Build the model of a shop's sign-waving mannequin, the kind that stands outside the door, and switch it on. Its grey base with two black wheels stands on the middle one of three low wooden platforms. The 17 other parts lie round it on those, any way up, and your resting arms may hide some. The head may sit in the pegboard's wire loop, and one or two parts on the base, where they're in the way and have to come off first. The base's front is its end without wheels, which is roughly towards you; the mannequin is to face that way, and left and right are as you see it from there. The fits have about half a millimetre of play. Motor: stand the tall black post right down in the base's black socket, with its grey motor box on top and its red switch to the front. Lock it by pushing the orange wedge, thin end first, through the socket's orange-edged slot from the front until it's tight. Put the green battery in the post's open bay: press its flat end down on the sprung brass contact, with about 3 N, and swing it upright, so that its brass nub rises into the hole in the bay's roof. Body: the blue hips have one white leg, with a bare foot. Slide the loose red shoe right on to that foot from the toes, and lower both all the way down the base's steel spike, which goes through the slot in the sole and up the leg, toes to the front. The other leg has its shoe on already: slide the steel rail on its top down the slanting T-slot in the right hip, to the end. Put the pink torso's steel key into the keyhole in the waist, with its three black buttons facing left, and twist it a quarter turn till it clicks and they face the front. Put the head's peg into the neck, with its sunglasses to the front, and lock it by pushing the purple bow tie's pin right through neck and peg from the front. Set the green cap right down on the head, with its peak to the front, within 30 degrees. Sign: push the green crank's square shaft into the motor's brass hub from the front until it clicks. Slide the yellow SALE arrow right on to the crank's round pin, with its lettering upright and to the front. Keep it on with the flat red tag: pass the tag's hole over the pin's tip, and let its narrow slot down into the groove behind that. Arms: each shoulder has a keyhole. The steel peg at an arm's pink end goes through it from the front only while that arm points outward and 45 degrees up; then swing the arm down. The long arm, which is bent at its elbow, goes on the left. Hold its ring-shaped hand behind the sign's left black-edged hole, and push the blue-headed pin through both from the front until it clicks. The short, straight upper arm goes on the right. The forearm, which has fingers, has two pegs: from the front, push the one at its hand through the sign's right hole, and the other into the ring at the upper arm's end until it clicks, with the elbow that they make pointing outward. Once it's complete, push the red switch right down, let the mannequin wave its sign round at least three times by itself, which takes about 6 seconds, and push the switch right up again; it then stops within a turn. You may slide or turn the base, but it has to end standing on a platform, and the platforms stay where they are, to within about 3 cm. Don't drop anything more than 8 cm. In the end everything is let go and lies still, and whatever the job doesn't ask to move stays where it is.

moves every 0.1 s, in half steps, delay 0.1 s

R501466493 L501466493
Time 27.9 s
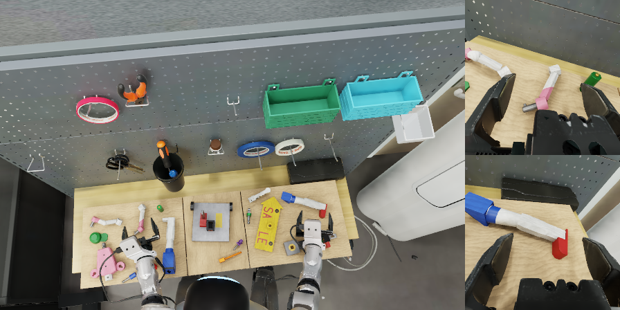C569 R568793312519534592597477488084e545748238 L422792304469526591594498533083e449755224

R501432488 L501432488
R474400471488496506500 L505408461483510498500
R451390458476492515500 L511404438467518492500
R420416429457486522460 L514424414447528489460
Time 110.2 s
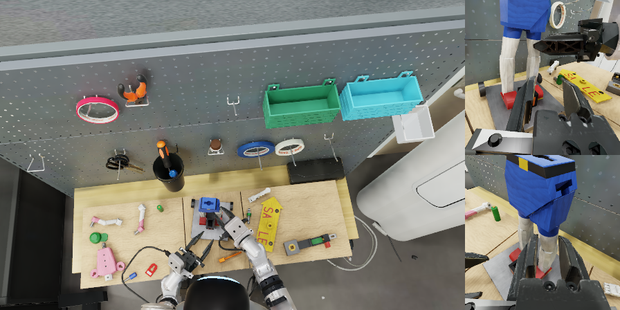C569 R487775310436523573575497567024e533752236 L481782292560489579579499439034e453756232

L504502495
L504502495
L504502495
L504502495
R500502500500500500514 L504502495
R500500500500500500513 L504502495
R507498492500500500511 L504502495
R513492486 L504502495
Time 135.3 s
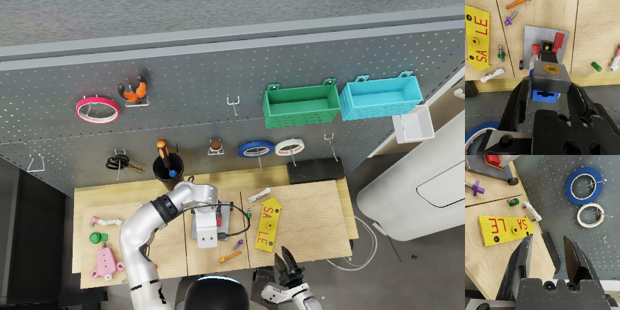C569 R532768278463526589537416540037e563729206 L481754300499600495400499509044e445707281

R478516509485498515500 L497482520509494500490
R454534519471496526500 L497482520509494500490
R429554528453494544500 L497482520508492498490
R416568525443494550500 L496482522508492498490
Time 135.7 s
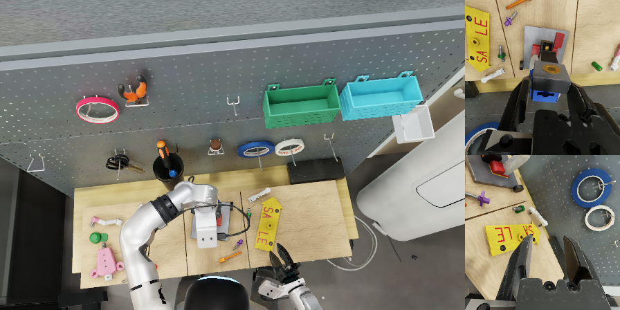C569 R526772282457532584545427551037e561734210 L481754300499600495400499509044e445707281

R409574524438492555500 L496482522508492498490
R406576524435492554500 L498482522508494498490
R406578524435490554500 L498482519509494500490
R408576523435490554500 L498482519509494500490
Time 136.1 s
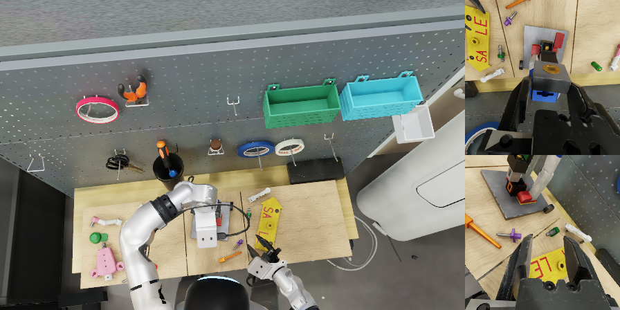C569 R510783289440541569559465572037e555743221 L481754300499600495400499509044e445707281

R425564516445492546500 L498482522508494498490
R442550510456494536500 L498482522508494498490
R470528502475498522500 L498482522508494498490
R484512499488498511500 L498482519508494498490
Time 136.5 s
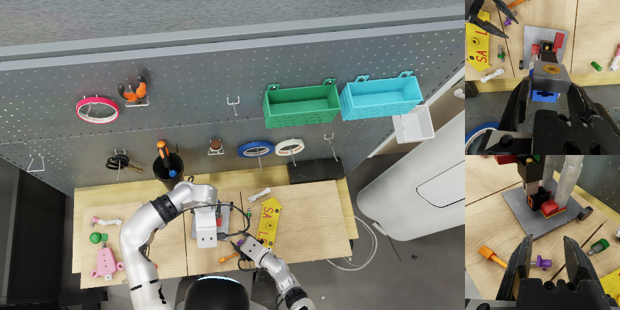C569 R500793292429544555561499579037e548749231 L481754300499600495400499509044e445707281

R493500499 L498482519508494498490
R489494501 L498482519509494500490
R490494503 L498482522509492500490
R490494503 L498482522508492498490
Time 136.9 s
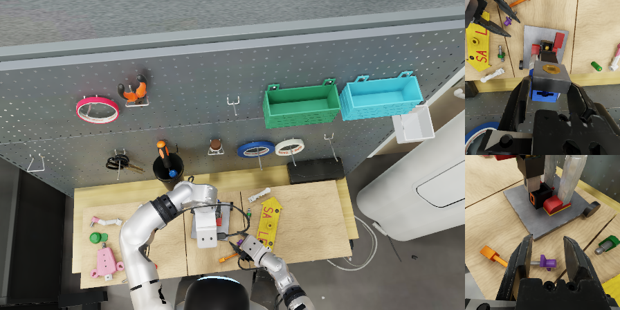C569 R500794292429544555561501579037e547749232 L481754300499600495400499509044e445707281

R490494503 L498482522508494498490
R489492501 L498482522508494498490
R489492501 L498482522508494498490
R492494502 L498482519508494498490
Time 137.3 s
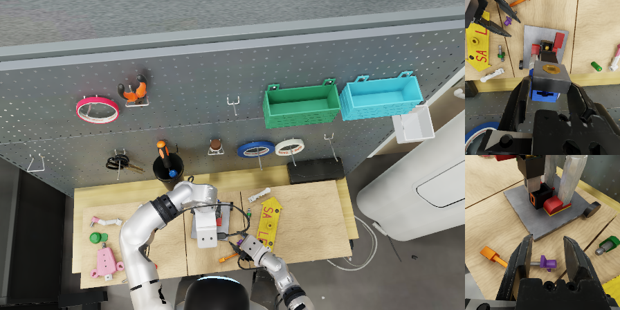C569 R500793292429544554561501579037e547749232 L481754300499600495400499509044e445707281

R494494501 L498482519508494498490
R494494501 L498484519509494500490
R494494501 L498484522509492500490
R494496501 L498484522509492500490
R494496501 L498482522508494498490
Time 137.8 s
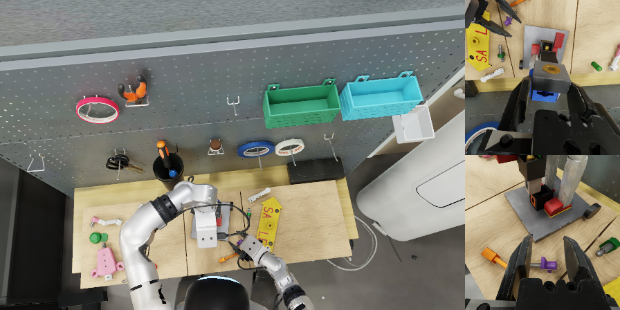C569 R499793292428544554561501579037e547749232 L481754300499600495400499509044e445707281

R496496500 L497482520508494498490
R496496500 L497482520508494498490
R494496501 L497484520508494498490
R494496501 L498484522507494501490
R496496500 L498484522506494499490
R496496500 L497484520506494499490
R496496500 L494482519508492498490
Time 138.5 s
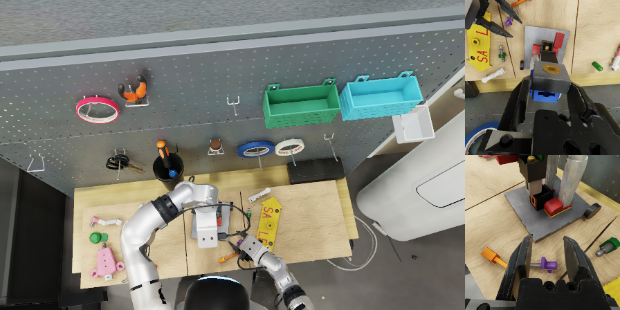C569 R499793292428544554561501579037e547749232 L481754300499600495400500510044e445707281

R494496501 L496482518509492500490
R496496500 L497482520509492500490
R496496502 L498484519507494501490
R496498502 L497484520508494498490
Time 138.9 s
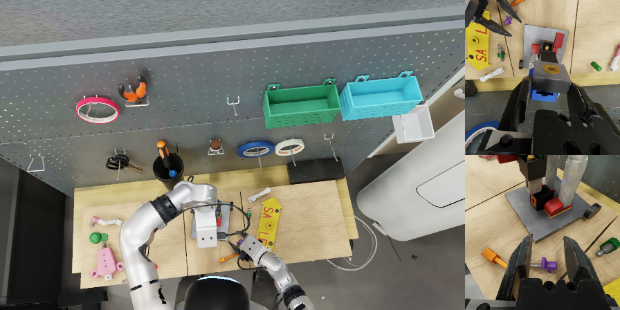C569 R499793292428544554561501579037e547749232 L481754300499600495400500509044e445707281

R496498502 L497484520508494498490
R496498502 L497482520508494498490
R496496502 L497484520507494501490
R495496503 L497484520507494501490
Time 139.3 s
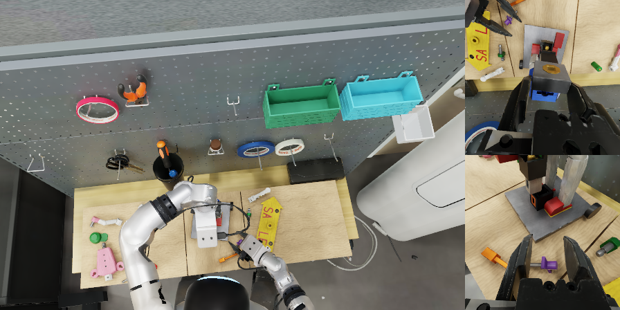C569 R499793292428544554561501579037e547749232 L481754300499600495400500508044e444707281

R496496502 L494480523512490498490
R496496502 L491478527516484496490
R496496502 L491480534514484497490
R496496502 L497482538512490498490e507472501
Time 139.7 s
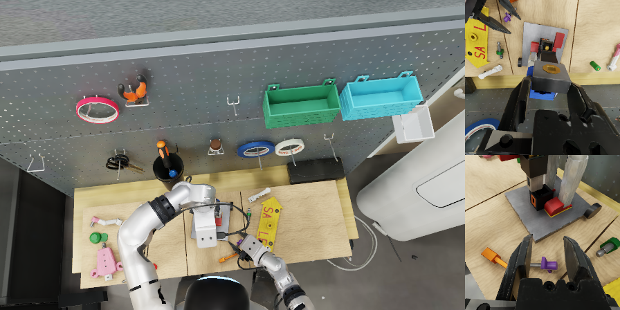C569 R499793292428544554561501579037e547749232 L480754301500600498400500505044e444706281

R496496500 L498484535509492500490e510468502
R496496502 L493486526507492501490
R496496502 L496490518504492500490
L498484519508494498490
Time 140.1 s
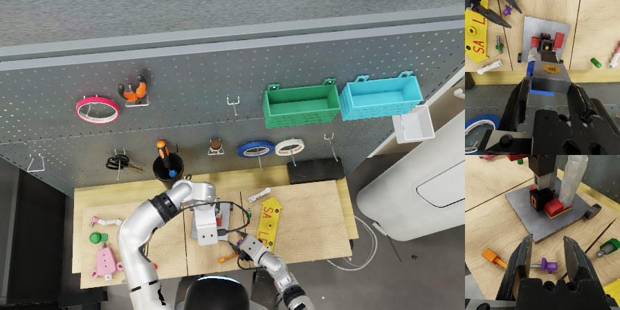C569 R499793292428543554561501580037e547749232 L480754303500600498400500505044e445703281

L498482519508494498490
L498482519508494498490
L497482520508494498490
L496482522508494498490
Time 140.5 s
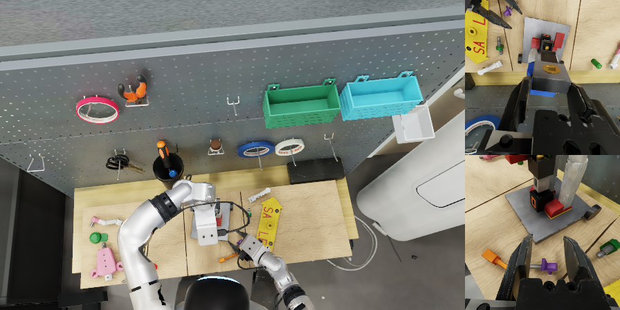C569 R499793292428543554561501580037e547749232 L480754303500600498400500505044e445703281

L496480522508494498490
L497482520509494500490
L497482520509492500490
L497482520509492500490
L496482522509494500490
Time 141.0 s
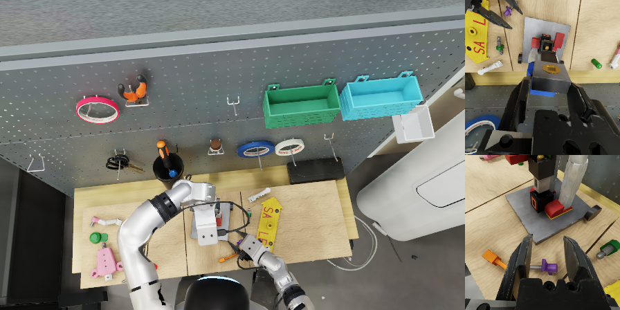C569 R499793292428543554560501580037e547749232 L480754303500600498400500504044e445703281

L496482522508494498490
L496482522508494498490
L498486522508496498490
L498490522508496498490
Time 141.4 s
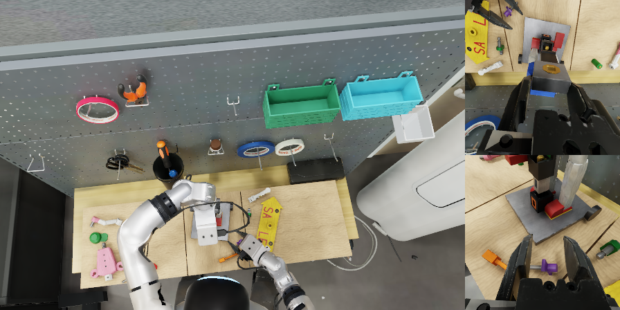C569 R499793292428543554560501580037e547749232 L480754303500600498400500505044e445703281

L498488522508494498490
L496488522509494500490e504486500
L496486522509494500490e504484500
L496484522507494501490
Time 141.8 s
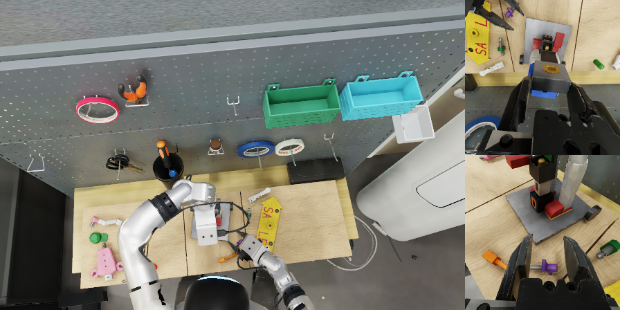C569 R499793292428543554560501580037e547749232 L480755303500600498400500506044e445703281

L497482520506494499490
L499480521508494498490
L498480522509494500490
L498480522509494500490
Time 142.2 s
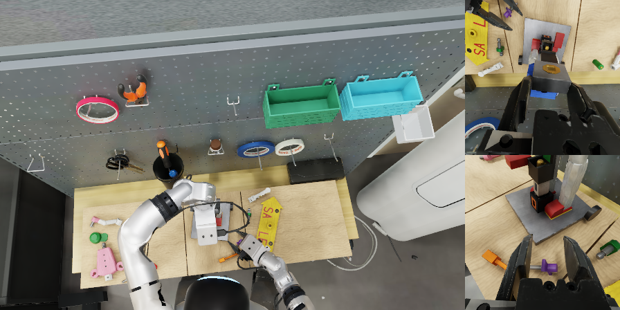C569 R499793292428543554560502580037e547749232 L480755303500600497400500506044e445702281

L498480522509494500490
L499480521508494498490
L499480521508494498490
L499480521508494498490
L498480522509494500490
L498480522509494500490
L498484519508494498490
L499486516506494499490
L499486516506496499490e502484499
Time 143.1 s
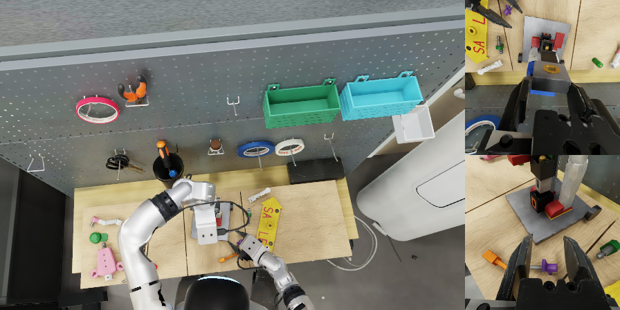C569 R499793292428543554560502580037e547749232 L480755303500600499400500505044e445702281

L499486516506496499490e502484499
L498488514506496499490
L498490514506494499490
L497488515506496499490
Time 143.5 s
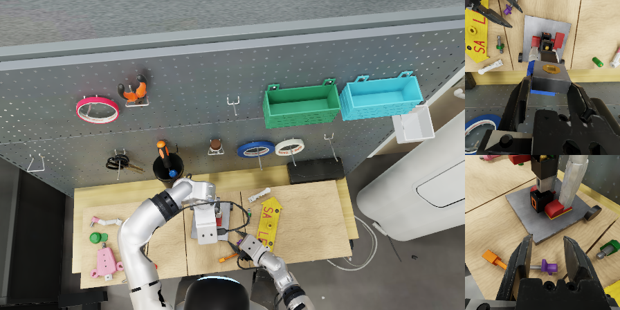C569 R499793292428543554560502580037e547749232 L480754304500600499400500505044e446701281

L497488515506496499490
L497488515506496499490
L497488515506496499490
L497488515506496499490
L497488515506496499490
L497488515506494499490
L497488515507494501490
L497488515505496502490
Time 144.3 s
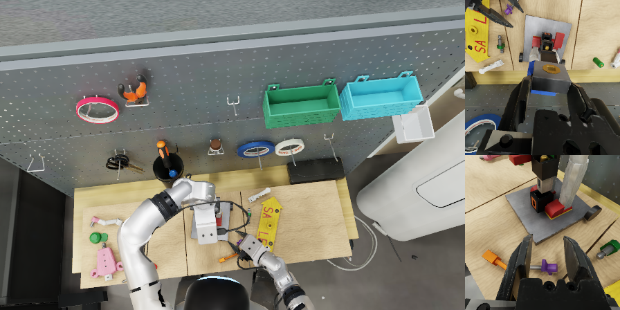C569 R499793292428543554560502580037e547749232 L480754304501600499400501505044e445701281

L498488514504496500490
L497488515506496499490
L497488515506494499490
L497490515507494501490
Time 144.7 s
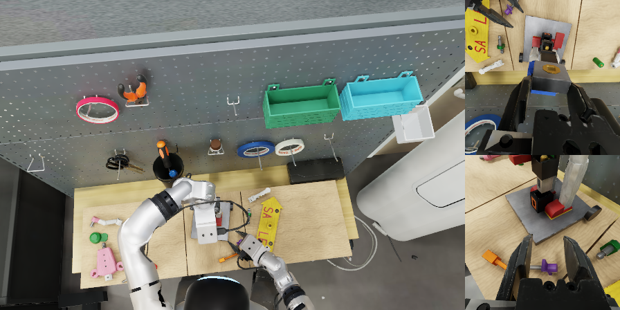C569 R499793292428543554560502580037e547749232 L480754304501600498400501505044e446701281

L497490515507494501490
L497490515507494501490
L498488514506496499490
L498488514506496499490
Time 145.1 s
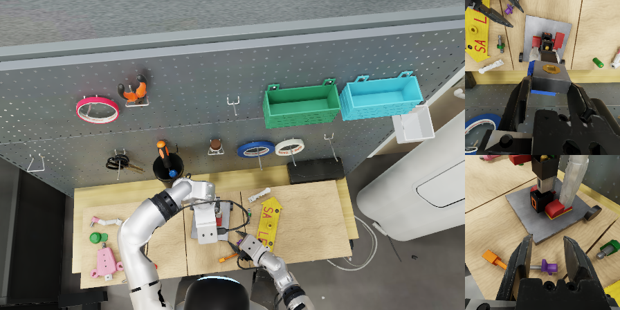C569 R499793292428543554560502580037e547749232 L480754304501600499400501505044e445701281

L497488515506496499490
L497490515507496501490
L497490515507496501490
L497490515507494501490
L498488514506494499490
L498488514506496499490
L498488514506496499490
L497488515507496501490
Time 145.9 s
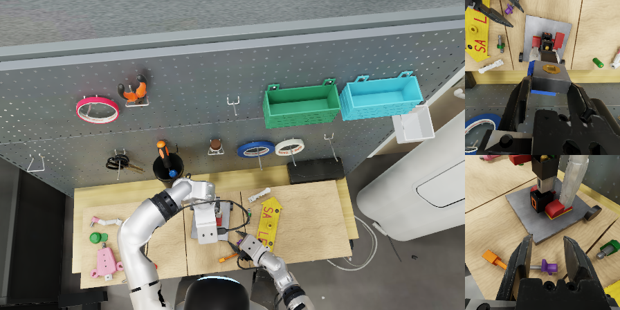C569 R499793292428543554560502580037e547749232 L480754304501600499400501505044e445701281

L497494515507496501490
L497498515507496501490
L498502514506496499490
L498506514506496499490
L498502514507496501490e504488498
L496498513505496502490e504486500
L496496513505496502490
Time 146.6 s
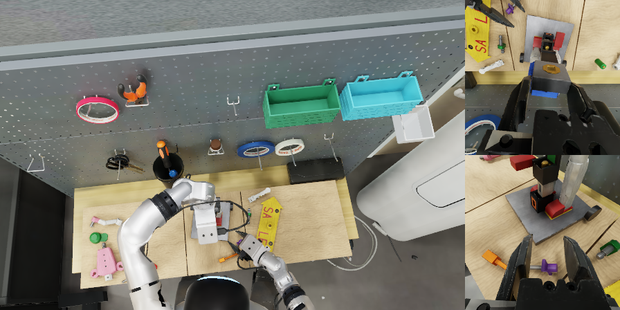C569 R499793292428543554560502580037e547749232 L481756304502600499400502505044e446701281

L496494513505494502490
L494494514505494502490
L494494514505494502490
L494494514505494502490
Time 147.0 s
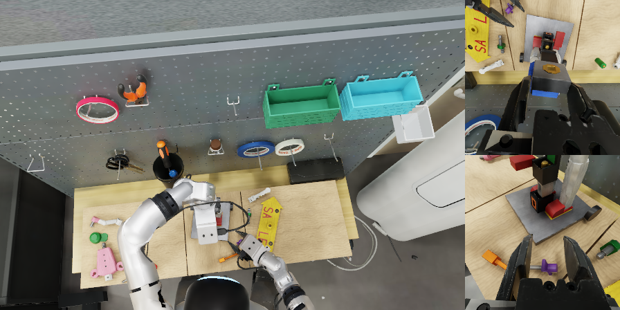C569 R499793292428543554560502580037e547749232 L481756304502600499400502505044e446700281

L494494514505494502490
L494494514505494502490
L494494514505494502490
L494494514505494502490
L494494514505494502490
L496494513505494502490
L497494511505496502490
L498494510
L497496508
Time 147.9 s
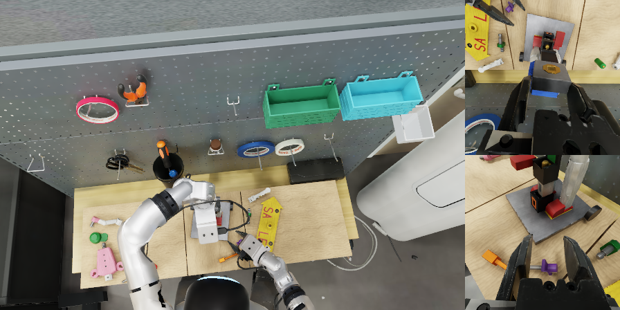C569 R499793292428543554560502580037e547749232 L481756304502600499400502503044e446700281

L497496508
L497496508
L497496508
L497496508
L497496508
L497496508
L497496508
L497496508
L497496506
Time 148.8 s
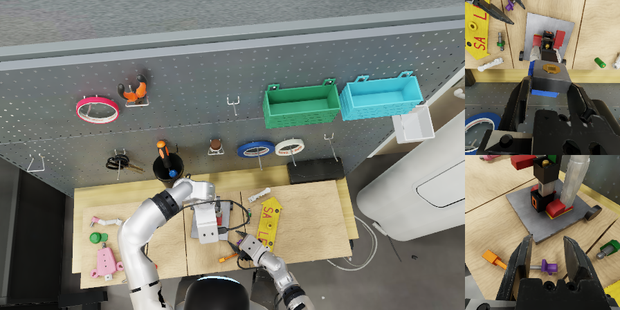C569 R499793292428543554560502580037e547749232 L481756305501600500400501503044e446700281

L497496504
L499496503
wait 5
L498490505504500500490
L497480511509498500490
